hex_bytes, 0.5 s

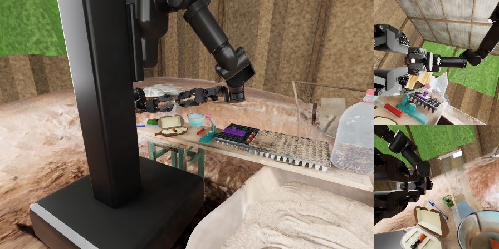R -41 249 1163, -88 29 39, 12 91 -40, 16. L -95 259 1173, 91 -26 -31, 11 90 -41, 29. Camera 447, 0 32 95, 100 0 0

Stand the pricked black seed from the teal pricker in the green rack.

8037FB804806809804FFF82580B9728067B3830A2C
